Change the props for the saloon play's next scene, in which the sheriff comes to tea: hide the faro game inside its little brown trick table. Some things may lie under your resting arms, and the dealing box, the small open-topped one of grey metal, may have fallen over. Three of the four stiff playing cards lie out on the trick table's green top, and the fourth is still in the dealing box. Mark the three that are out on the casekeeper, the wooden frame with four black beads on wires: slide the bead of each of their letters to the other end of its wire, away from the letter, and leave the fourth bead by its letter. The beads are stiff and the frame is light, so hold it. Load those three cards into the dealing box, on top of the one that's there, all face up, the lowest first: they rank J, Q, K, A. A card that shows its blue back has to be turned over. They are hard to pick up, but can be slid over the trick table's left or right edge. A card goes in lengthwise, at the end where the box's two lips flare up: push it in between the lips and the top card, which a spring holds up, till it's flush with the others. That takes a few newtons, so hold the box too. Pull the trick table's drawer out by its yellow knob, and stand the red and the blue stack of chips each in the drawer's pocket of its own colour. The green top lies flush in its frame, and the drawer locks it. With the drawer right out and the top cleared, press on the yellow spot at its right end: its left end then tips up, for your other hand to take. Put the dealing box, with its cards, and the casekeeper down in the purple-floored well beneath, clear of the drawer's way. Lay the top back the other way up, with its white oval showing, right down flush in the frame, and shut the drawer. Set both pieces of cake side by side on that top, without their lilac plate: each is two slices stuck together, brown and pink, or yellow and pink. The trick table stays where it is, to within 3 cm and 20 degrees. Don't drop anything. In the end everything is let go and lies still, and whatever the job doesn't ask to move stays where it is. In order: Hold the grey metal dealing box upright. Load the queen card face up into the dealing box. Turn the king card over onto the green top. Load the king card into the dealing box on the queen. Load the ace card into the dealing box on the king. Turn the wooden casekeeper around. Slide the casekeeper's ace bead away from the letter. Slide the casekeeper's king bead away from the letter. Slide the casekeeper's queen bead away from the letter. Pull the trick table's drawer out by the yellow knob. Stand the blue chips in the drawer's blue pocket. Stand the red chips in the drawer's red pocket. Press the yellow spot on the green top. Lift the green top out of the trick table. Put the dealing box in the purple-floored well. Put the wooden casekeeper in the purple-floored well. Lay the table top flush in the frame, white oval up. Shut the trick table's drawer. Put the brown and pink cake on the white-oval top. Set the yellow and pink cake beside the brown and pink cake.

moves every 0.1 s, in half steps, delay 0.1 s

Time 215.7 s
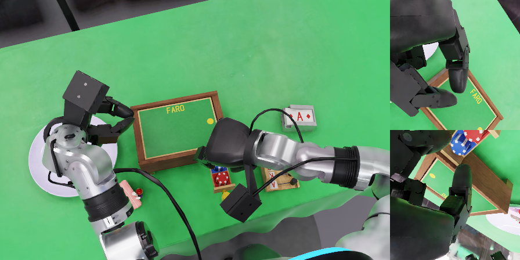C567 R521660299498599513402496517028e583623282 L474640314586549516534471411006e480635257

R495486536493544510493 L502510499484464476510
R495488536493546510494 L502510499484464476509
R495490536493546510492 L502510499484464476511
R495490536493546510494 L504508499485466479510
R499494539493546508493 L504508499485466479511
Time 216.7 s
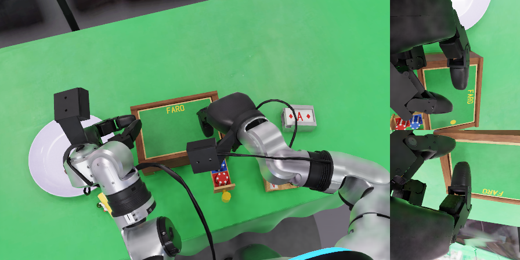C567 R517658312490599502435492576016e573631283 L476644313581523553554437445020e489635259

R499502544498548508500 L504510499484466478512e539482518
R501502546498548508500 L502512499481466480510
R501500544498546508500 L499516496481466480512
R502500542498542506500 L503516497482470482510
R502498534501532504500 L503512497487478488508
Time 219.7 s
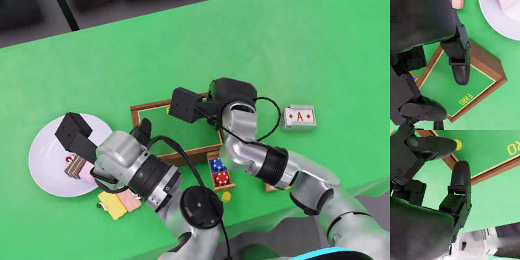C567 R514662325481598503490495599013e556636282 L479649313550516585544411491037e505620267

R501516504 L496498501502498499505
R499514502 L500500500501500498505e507482506
R498512499 L500500500501500498505e508476507
R498510499 L501504498500500500505
R498510499 L501510496498500499505
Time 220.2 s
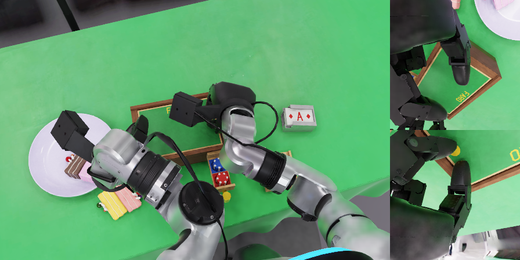C567 R514665326481598504490494599013e555638281 L478647313549515586544411491037e505618268

R498512499 L502502501500500500505
R496514499 L501496502500500500505
R497516497 L501496502502500499505e505476506
R499516498 L499498502502500499505e507476506
R497510497 L499504498498500499505
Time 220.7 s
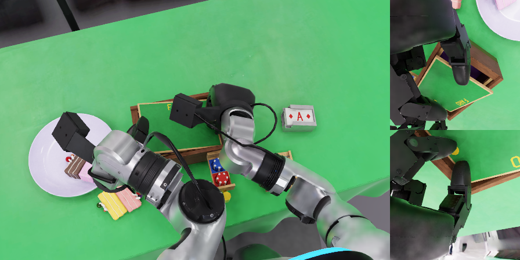C567 R514668326481598505490493599013e555639280 L478647313549515586544411490037e505617268

R497506497 L499508496496500499505
R499504496 L500500500500500500505
R497504497 L502498501500500500505
R497504497 L501496502502500501505
R497502497 L500498500500500500505
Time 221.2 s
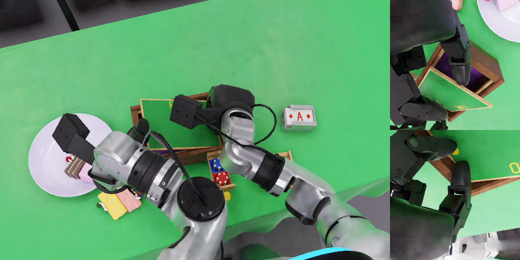C567 R514668326481598504490494599013e554639279 L478648313549515586544410491037e506615269

L500498500499500502505
L500500500500502500505
L501498502500502500505
L502500501500500500505
L500500500500500500505
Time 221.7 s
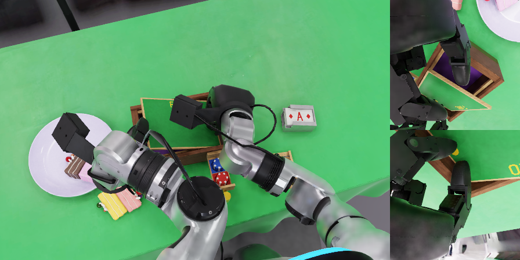C567 R514669326481598504490494599013e554639279 L478648313549516586544411491037e506615269

L500500500502500501505
L499498502502500501505
L499498502500500500505
L500500500500500500505
L500500500501500498505
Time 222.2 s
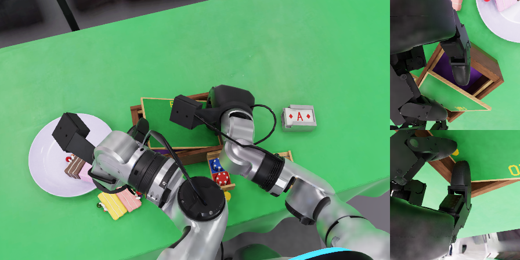C567 R514669326481598504490494599012e554639279 L478648313549516586544411491037e506615269

L500500500500500500505
L502500501500500500505
L500500500500500500505
L500500500500500500505
L502500501500500500505
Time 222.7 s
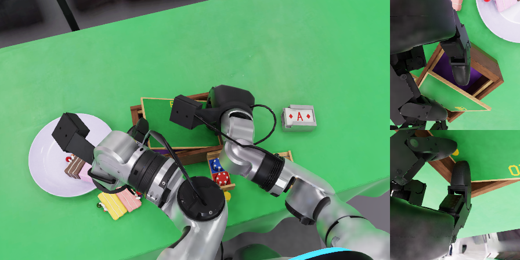C567 R514669326481598504490494599012e554639279 L478648313549516586544411491037e505614269

L500506500488504498505
L498512501474508496505
L499516502463514497505
L502518499459514498505
L507522498459514496505
L512520502462514495505
